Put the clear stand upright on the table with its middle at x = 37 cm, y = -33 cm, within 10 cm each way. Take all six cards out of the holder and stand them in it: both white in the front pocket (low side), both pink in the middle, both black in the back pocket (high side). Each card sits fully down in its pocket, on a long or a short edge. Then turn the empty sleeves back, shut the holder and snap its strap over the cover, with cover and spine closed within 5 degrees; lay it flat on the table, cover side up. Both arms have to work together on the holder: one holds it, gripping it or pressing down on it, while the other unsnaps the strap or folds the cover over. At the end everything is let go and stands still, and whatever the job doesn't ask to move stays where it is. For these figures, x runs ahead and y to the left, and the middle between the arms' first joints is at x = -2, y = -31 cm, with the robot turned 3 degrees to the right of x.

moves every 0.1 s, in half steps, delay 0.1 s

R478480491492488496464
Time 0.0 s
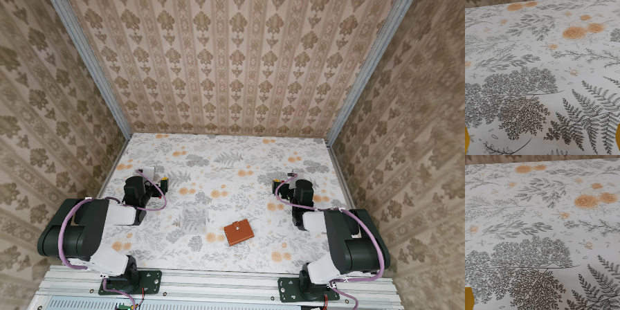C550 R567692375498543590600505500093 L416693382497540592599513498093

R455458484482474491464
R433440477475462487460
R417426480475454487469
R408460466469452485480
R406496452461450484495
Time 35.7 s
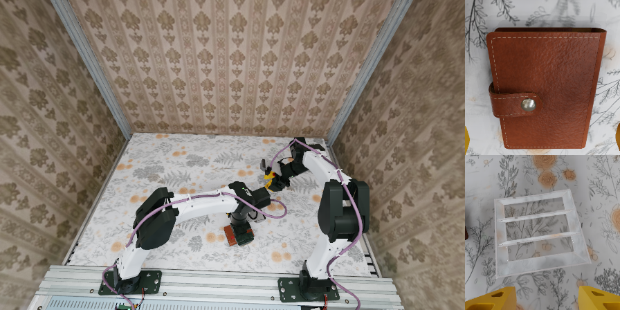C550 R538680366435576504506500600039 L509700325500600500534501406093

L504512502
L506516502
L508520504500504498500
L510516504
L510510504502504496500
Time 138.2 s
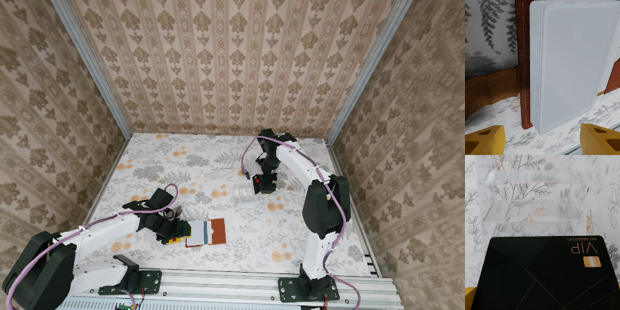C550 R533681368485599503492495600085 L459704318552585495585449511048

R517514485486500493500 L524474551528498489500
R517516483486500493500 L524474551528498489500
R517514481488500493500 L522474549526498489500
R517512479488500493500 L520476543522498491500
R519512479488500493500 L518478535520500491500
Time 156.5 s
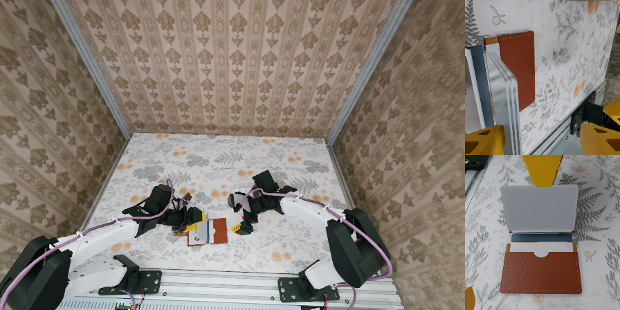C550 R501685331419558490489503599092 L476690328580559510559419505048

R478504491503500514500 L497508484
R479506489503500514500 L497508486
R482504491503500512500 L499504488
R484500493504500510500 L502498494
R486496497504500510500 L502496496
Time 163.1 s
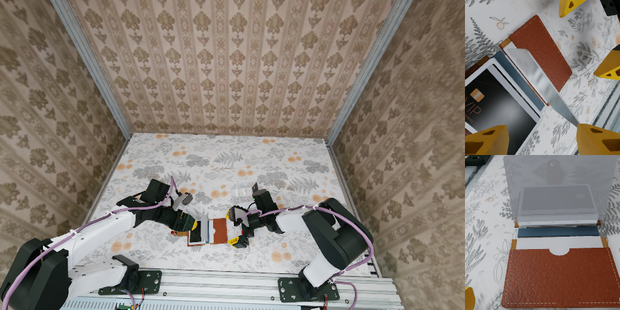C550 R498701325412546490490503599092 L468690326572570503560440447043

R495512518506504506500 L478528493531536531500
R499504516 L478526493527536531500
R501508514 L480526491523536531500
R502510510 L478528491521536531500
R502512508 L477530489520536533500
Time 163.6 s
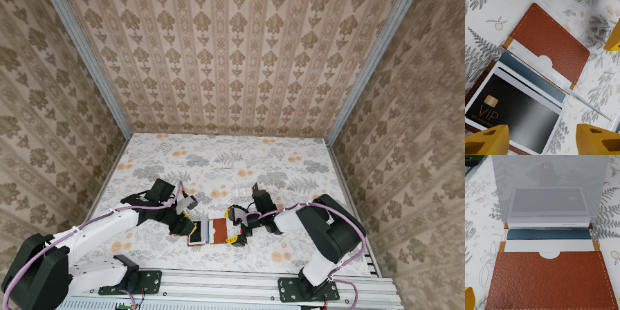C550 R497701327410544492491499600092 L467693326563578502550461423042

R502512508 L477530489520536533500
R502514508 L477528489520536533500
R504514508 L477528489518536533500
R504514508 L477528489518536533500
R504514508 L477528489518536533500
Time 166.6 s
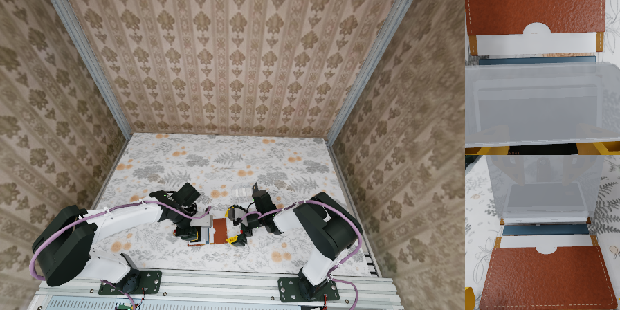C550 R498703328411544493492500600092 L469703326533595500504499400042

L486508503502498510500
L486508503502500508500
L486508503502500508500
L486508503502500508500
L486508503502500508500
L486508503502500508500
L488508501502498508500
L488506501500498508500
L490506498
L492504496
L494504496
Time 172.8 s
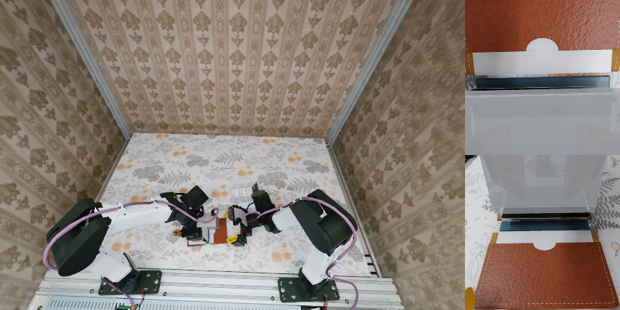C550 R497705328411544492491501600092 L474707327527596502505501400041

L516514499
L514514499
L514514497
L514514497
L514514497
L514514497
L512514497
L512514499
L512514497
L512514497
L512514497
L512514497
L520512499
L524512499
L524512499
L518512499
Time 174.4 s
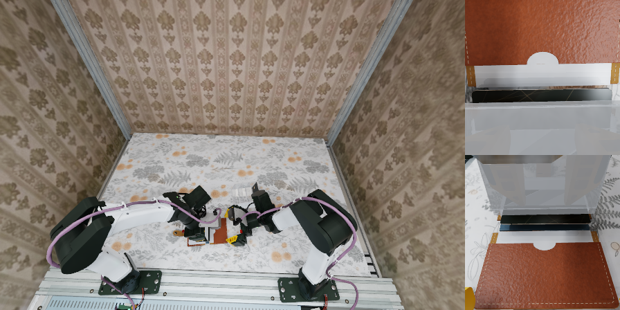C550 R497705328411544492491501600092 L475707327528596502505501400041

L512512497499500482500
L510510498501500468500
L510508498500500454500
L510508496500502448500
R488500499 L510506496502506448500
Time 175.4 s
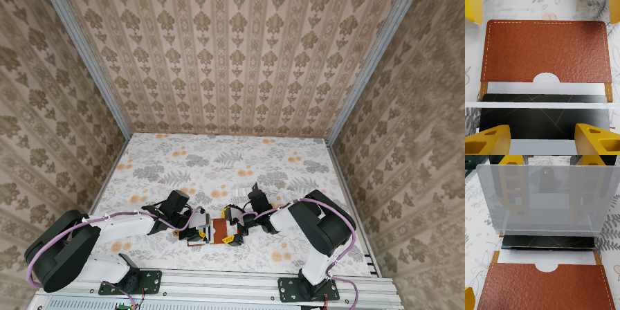C550 R492702328409541490488498599092 L477706327570571506509500400041

R478528503494506492500 L499504488503506468500
R488530503494506490500 L499504488501506478500
R488528503496506492500 L497504488499506488500
R486528503496506492500 L497506488498504494500
R482530501496506492500 L495506488
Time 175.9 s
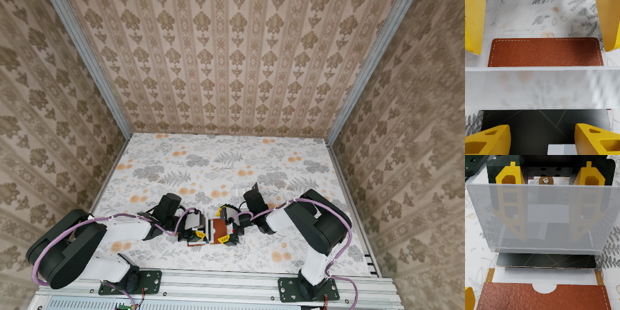C550 R489702328409541490488498599092 L477706327579561507507502400041

R482530501496506492500 L495506488
R488528503496506492500 L493506488
R494528504496506492500 L495506488
R498528504496506492500 L495506488
R498530502496506490500 L495506488
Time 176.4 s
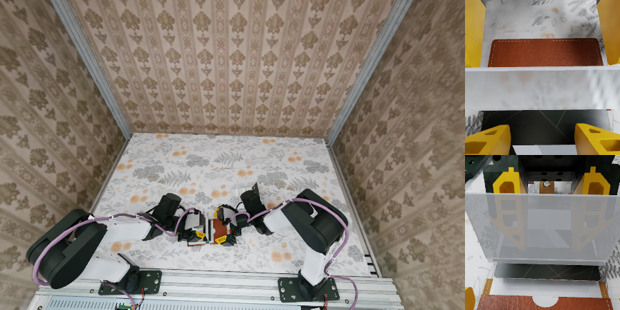C550 R487702328409541490488498599092 L477706327579561507507502400041

R500530502496506490500 L493506488
R500530502496506490500 L494506490
R500530502496506492500 L496506490
R500530500496506492500 L495506488
R500530500496506492500 L495506488
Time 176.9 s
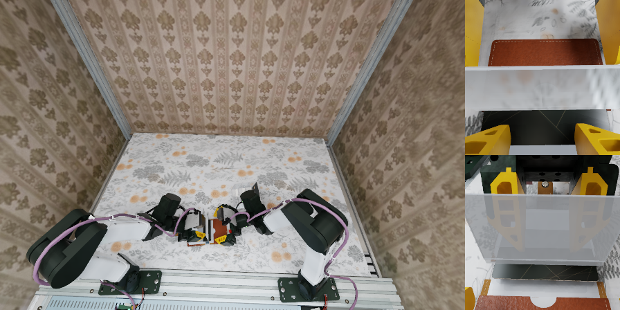C550 R487702328409541491489498599092 L477706327580560507507502400041

R500530500494504490500 L494506490
R502532498494504490500 L493506488
R502532498494504490500 L496506490
R502534496494504490500 L495506488
R502534496494504490500 L495506488
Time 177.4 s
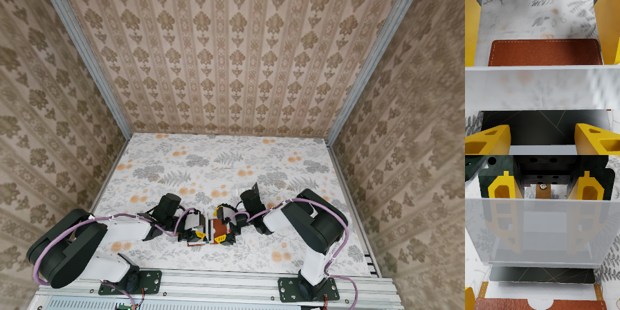C550 R486701328409541491489498599092 L477706327580560507507502400041

R502534496494504490500 L494506490
R502534496494504490500 L494506490
R502534496494504490500 L495506488
R502528498496504492500 L495506488
R502516500498504494500 L496506490
R502506502 L494506490
R502504500 L493506488
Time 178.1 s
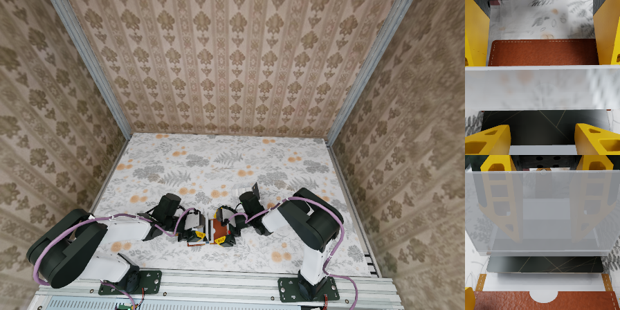C550 R486705328411544491490500600092 L477706327580560507507502400041

L495506488
L496506490
R490504496 L494506490
R482508495 L493506488
R480506497 L496506490
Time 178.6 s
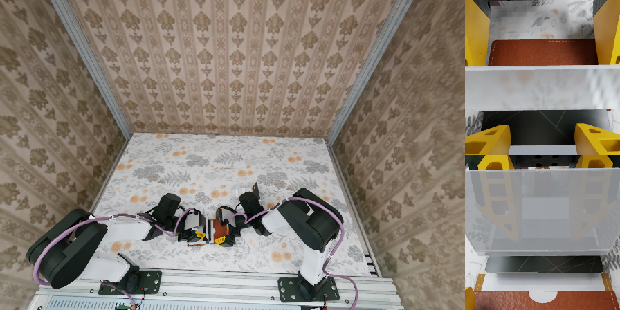C550 R486705327411544491491501600092 L477706327580560507507502400041

R480504503 L494506490
R480500509 L496506490
R478500507 L496506490
R482500505 L495506488
R484498505 L496506490
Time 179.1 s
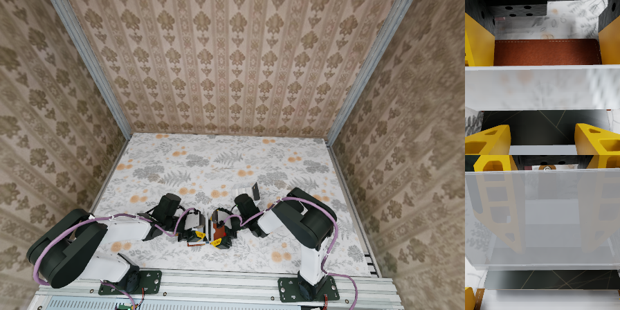C550 R483707326411545490490502600092 L477706327580560507507502400041

R482496507 L495506488
R482498507 L494506490
R486498507 L494506490
R492498506 L496506490
R494498506 L494506490
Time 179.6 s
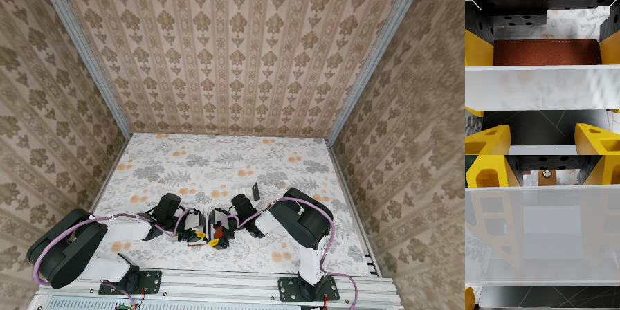C550 R480707326411545491490502600092 L477706327580560507507502400041

R494498506 L495506488
R494496504 L494506490
R496498504 L494506490
R496496504 L496506490
R496498504 L495506488
R496498504 L496506490
R496498504 L494506490
R496498504 L494506490
R496498504 L495506488
R498498504 L495506488
R498498504 L494506490
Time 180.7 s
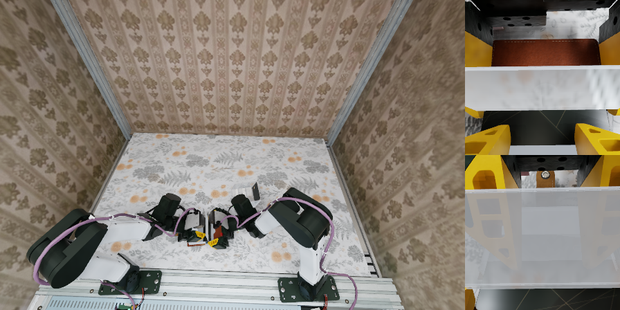C550 R480707327411545491491501600092 L477706327580560507507502400041

R498498504 L494506490
R498498502 L496506490
L495506488
R498498502 L494506490
L494506490
L495506488
L495506488
L494506490
L494506490
L494506490
L493506488
R500498502500500502495 L495506488
R500498502500500502495 L495506488
R500498502500500502495 L494506490
R500498504502500500495 L494506490
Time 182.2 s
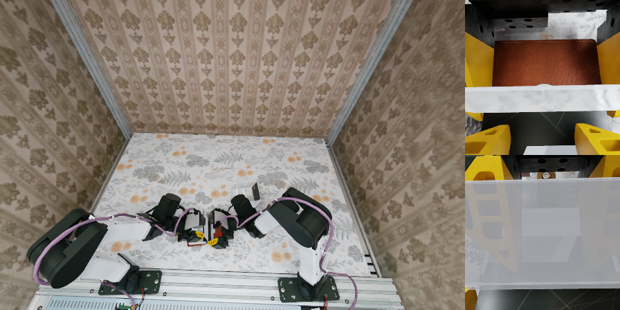C550 R480707326411545491490501600088 L477706327580560507507502400041

R500498506502502500495 L494506490
R500498506502502500495 L494506492
R500498504502502500495 L494506492
R500498504500500500495 L494506492
R500498504500500500495 L494506492
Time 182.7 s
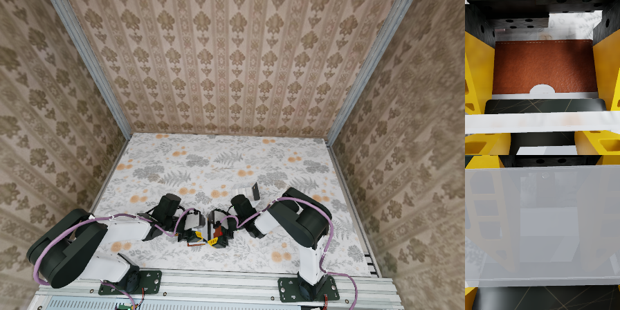C550 R479707327411545491491501600085 L477706327580560506507502400041

R500498504500500500495 L494506492
R500498504500500500509 L494506492
R502498504 L496506492
R502498502 L496506490
L496506490
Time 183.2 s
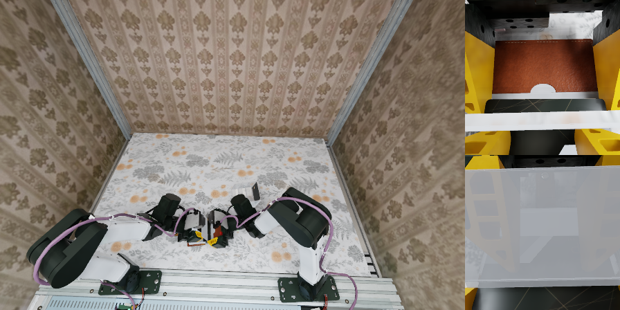C550 R479707327411545491491501600085 L477706327580560507507502400041

L496506490
L496506490
L496506490
L496506492
L496506492
L496506492
L496506492
L496506492
L496506492
L496506494
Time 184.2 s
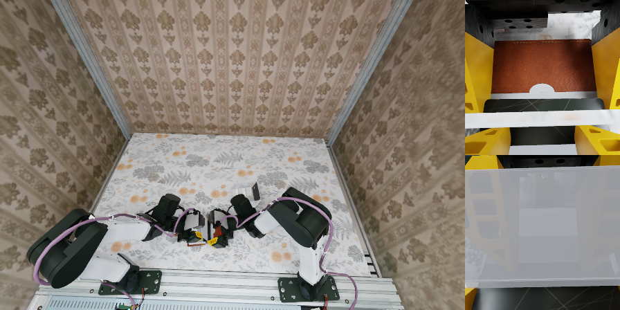C550 R479707327411545491491501600085 L477706327580559506507502400041

L498504496
L498504496
L498504496
L498504496
L498504496
L498504496
L498504496
L498504496
L498504498
L498504498
L498486498
L498468496
L498468498
L502470504
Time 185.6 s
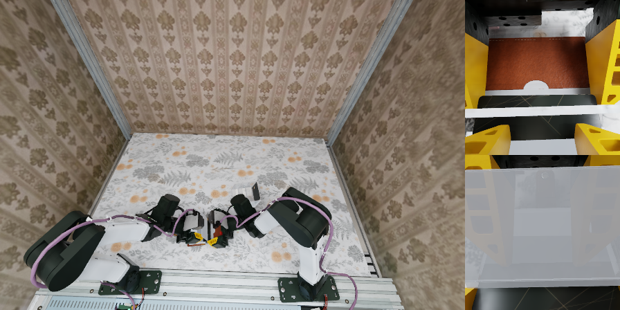C550 R479707327411545491490501600085 L476706325580560504506499400041

L509472514
L513470519508500496500
L511470522508500496500
L511470522508498496500
R512498495 L499456520508498494500
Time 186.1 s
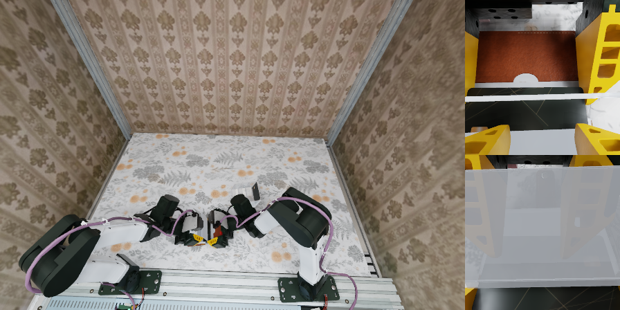C550 R479707327411545491490501600085 L475706324578562503505498400041

R522498493 L485442519508498494500
R536496490 L481438521500490496500
R548498490 L489438521494486494500
R555504487 L497438522486480495500
R559508487 L497438526480472495500
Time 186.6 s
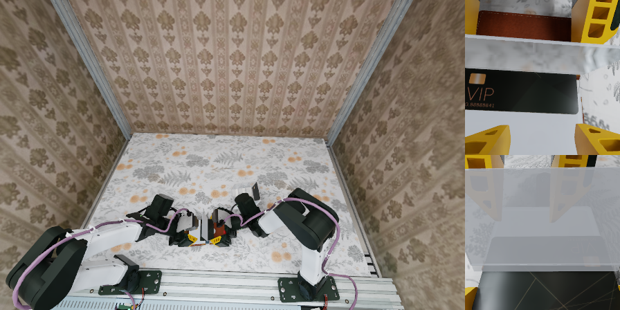C550 R485705327410544492492500600085 L469704322575566501512489401041

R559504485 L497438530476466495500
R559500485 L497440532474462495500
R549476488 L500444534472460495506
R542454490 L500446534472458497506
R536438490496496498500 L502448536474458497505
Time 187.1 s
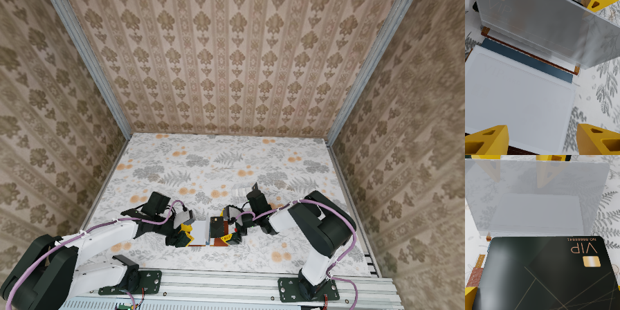C550 R493701329410544494493499600085 L466702321572569499529468410045

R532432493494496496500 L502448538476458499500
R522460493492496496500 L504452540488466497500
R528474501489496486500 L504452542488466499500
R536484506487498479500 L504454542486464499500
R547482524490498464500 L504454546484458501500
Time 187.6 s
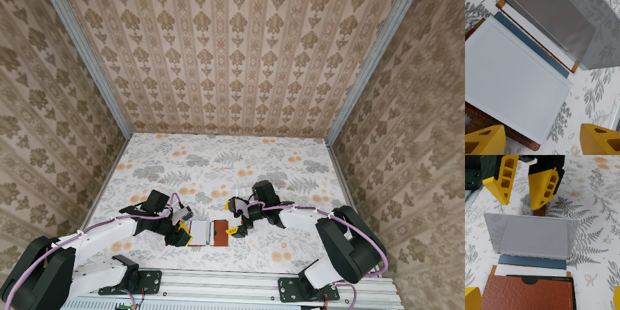C550 R498687331410544494492497600084 L464701319570572497547451426047

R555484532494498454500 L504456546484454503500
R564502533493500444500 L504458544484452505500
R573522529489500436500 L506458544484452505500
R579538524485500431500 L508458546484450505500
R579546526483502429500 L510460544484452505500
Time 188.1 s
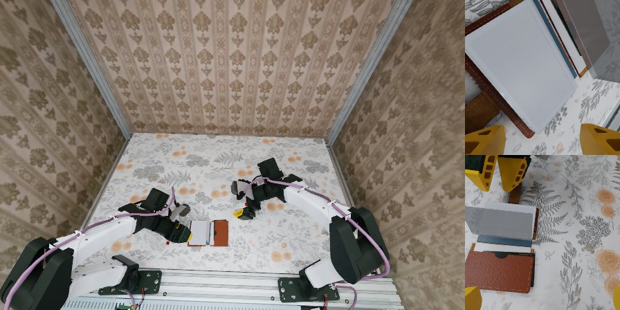C550 R505676342421562498492492599084 L462701320565576498566443452047

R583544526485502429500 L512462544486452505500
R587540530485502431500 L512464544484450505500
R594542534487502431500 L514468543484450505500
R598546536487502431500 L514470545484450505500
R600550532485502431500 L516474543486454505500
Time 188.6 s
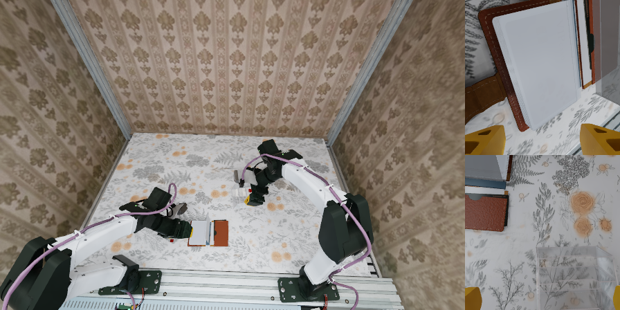C550 R517675354446584502492493599084 L461701320559581499579442483047

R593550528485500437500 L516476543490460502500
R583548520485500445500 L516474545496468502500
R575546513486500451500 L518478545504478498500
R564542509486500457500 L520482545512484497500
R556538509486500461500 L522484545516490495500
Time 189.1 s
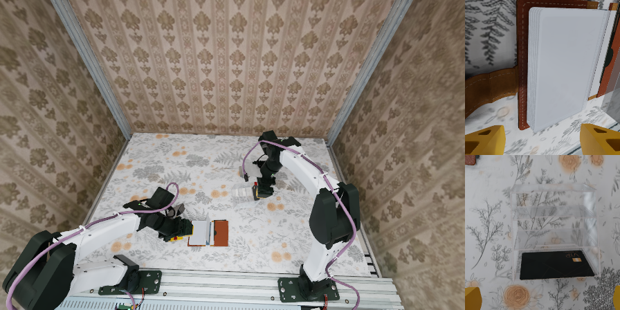C550 R528677362472596503492494600084 L461703319555584497584446505047

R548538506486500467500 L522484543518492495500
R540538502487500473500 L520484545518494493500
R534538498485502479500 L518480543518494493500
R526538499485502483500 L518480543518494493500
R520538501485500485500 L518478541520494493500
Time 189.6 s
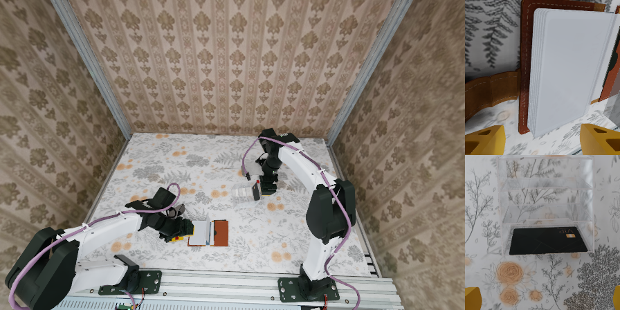C550 R533678364482598504492495600084 L461704320554584496584446507047

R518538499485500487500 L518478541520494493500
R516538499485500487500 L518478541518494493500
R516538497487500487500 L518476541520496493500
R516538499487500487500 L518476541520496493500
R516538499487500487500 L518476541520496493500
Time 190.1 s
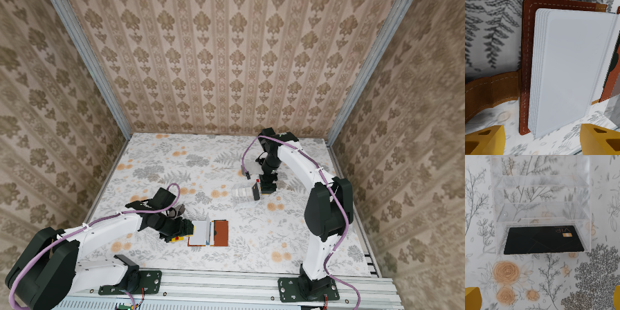C550 R533678366483598503492495600084 L461704319554584496584446508047

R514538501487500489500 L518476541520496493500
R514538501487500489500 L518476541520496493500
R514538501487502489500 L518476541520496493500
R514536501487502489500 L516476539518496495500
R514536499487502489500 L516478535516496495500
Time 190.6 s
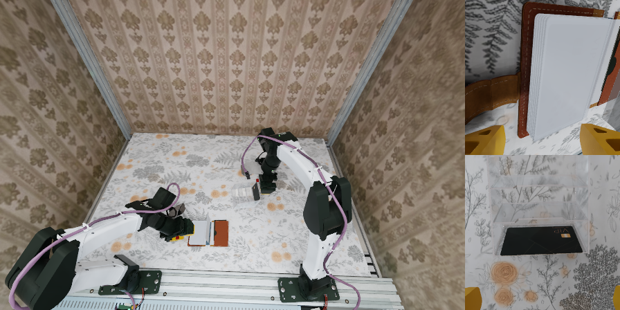C550 R532679367483598503491496600084 L462704321554584499584446507047

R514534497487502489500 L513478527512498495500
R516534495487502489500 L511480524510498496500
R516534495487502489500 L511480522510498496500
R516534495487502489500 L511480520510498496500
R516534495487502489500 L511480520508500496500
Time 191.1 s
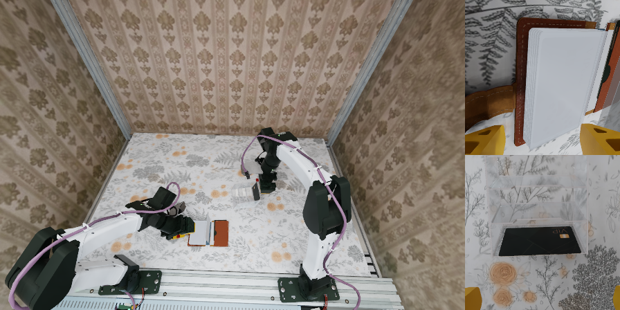C550 R532679367483598503491496600084 L462704322555584501584446507047

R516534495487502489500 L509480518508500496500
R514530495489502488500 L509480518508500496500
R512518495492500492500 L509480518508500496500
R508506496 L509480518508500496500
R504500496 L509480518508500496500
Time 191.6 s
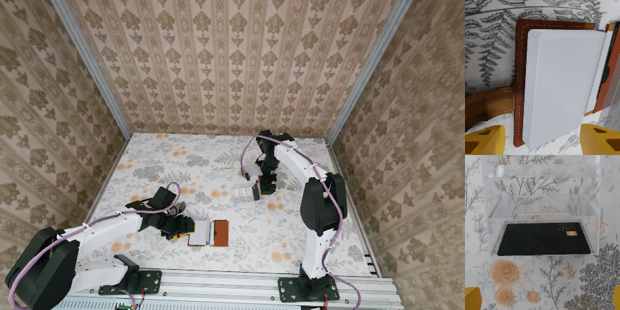C550 R534683367487599498492500600084 L462704322555584501584446507047

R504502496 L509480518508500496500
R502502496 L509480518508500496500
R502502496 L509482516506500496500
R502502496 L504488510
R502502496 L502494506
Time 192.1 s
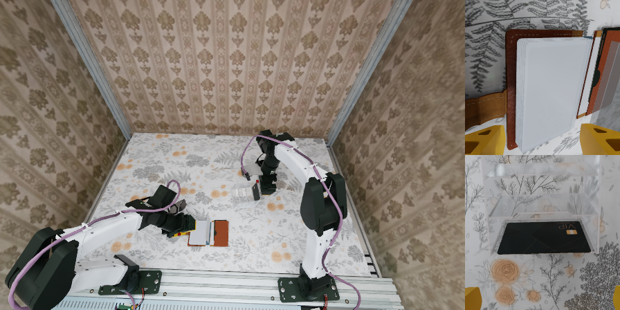C550 R534683367487599498492501600084 L463702324555583503583444506047

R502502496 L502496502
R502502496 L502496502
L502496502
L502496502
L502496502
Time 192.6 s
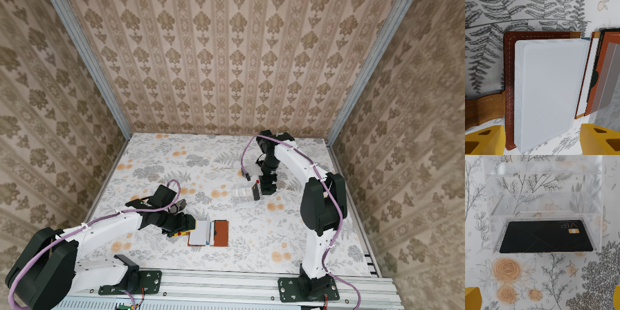C550 R534684366488599497492502600084 L463702325556583504583444505047

L500496502
L500496502
L502496502
L502496502
L502496502
R487490485501506514500 L510492504502506498500
R472482467499512528500 L518486503502512498500
R458474448500516542500 L526482503502518498500
R445456442504520552500 L528488497498522500500
R433448443511518560500 L515500487494518502500
R425454445511514564500 L505506482492512502500
R419466440509510566500 L499508480492510502500
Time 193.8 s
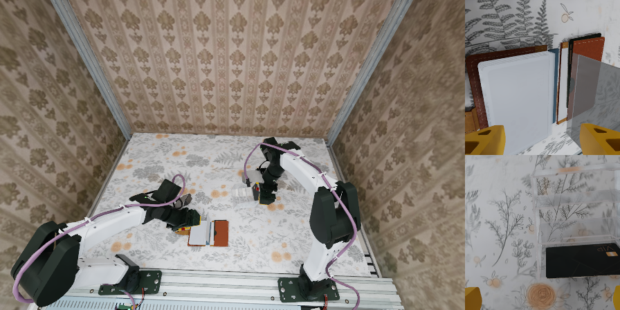C550 R529682353466594495499505600084 L468698328557582503582443497047

R415472440509506566500 L499508480492508502500
R428470461510504554500 L499508482492508502500
R422464461512502553500 L501506482492506500500
R420462458513502557500 L501506484492506500500
R432468459510502550500 L501506484492506500500
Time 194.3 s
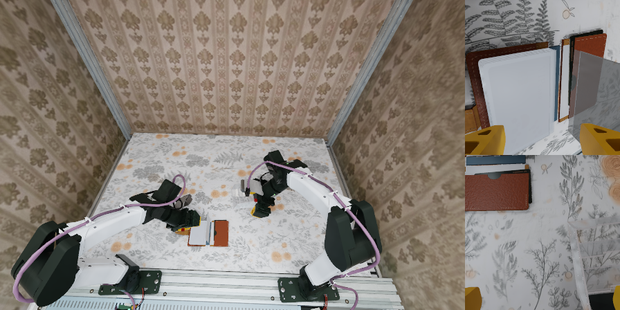C550 R521683343445583497501505600084 L468698327557582503582443496047

R432466455510502552500 L501506484492506500500
R426468457513502557500 L501506484492506500500
R425488445511500556500 L501506484492506500500
R426496447510500554500 L501506484492506500500
R428500465512500549500 L501504488494504500500
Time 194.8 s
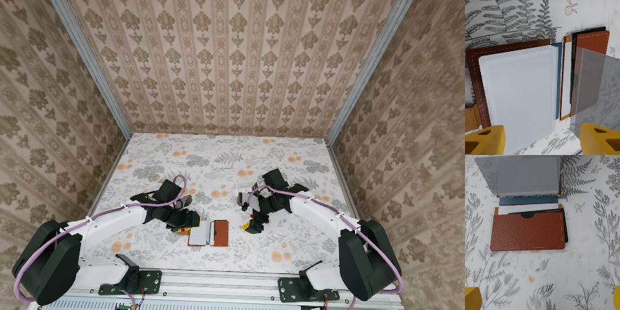C550 R512686331428570497502506600084 L467699326556583501583444496047

R431500477514500545500 L502500492
R432500499516500535500 L502500496
R434504511515498525500
R437514521513498517500
R447522518510500510500
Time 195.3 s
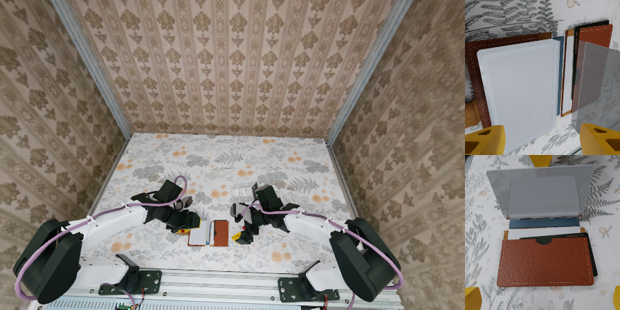C550 R502695326420560498501505600084 L467699326556583499583444496047

R461514516510502510500
R467506516512502509500
R469502515512502509500
R470504509510500510500
R474500507508500510500
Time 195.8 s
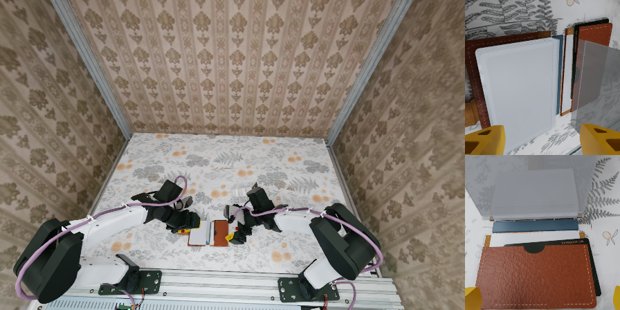C550 R498701328421561499502504600084 L468699325556583498583444496047

R476496507508500510500
R476494505509500512500
R476496503509500512500
R476496503509500512500
R478496501508500510500
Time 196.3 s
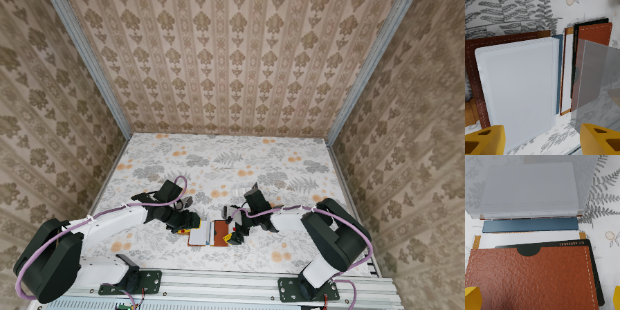C550 R496704329421561499502504600084 L468699325556583498583444496048

R482494499506498510500
R484490499506498510500
R486486499506500510500
R486484499506500510500
R486484499506500510500
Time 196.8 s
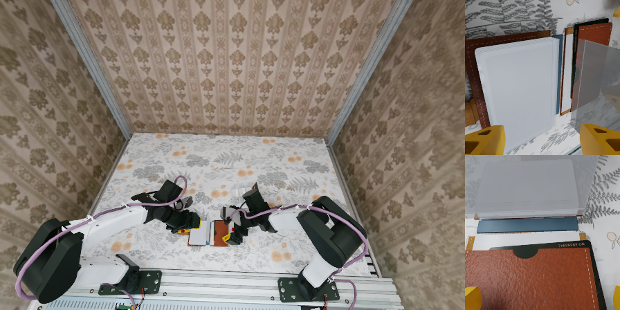C550 R495705329421561500502504600084 L468699325556583498583444496048

R486484497506498510500
R486484497506498510500
R486484497506498510500
R486484497506498510500
R486484497506498510500
R486484497507498512500
R490486496506498510500
R494488498504500508500
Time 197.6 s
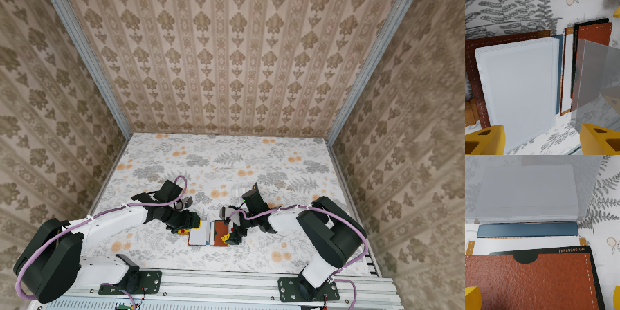C550 R494705329420560500502502600084 L468699325556583498583444496048

R494488498504500508500
R494488498502500506500
R494488498502498506500
R494488498504498506500
R494488498504498506500
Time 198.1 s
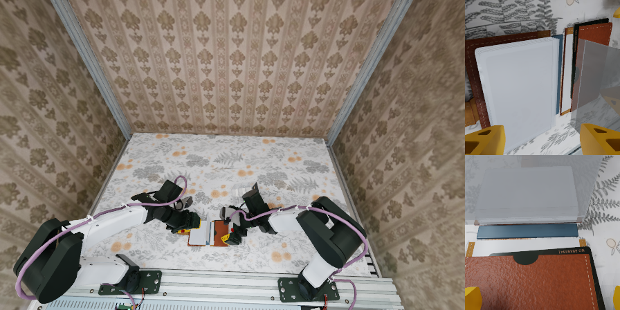C550 R494705329420560501502502600084 L468699325556583498583444496048

R494488498504498506500
R494488498504498506500
R494488498504498506500
R496490498502498506500
R498490500
R498492500
R498492498
R498492498
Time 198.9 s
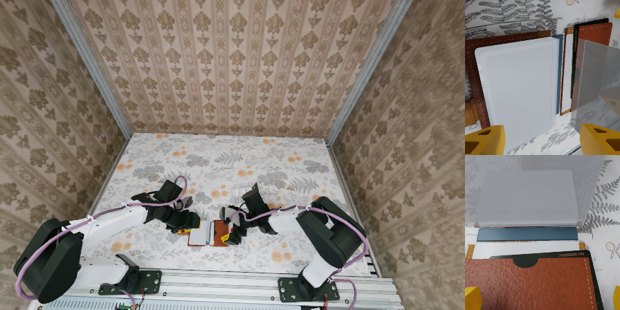C550 R494704329419559501502501600084 L468699325556583498583444496048

R498492498
R498492498
R500492498
R500494498
R500494498
R500494498
R500494498
R500494498
R500494500
R500494500
R500494502
R500494502
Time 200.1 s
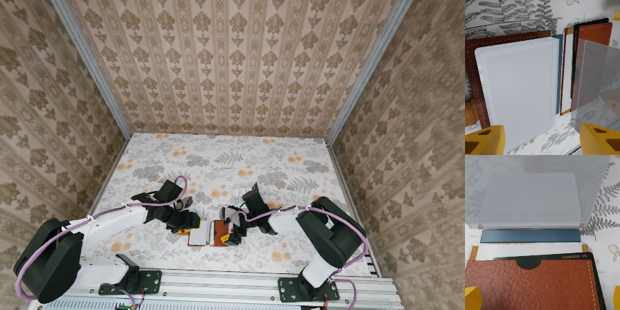C550 R494704329419558500501501600084 L468699325556583498583444496048

R498498502502502500490 L502508500
R494502502 L506518500
R492506500502502500471 L508524500
R492508500502502500475 L508528502
R492514500500502498487 L504530502
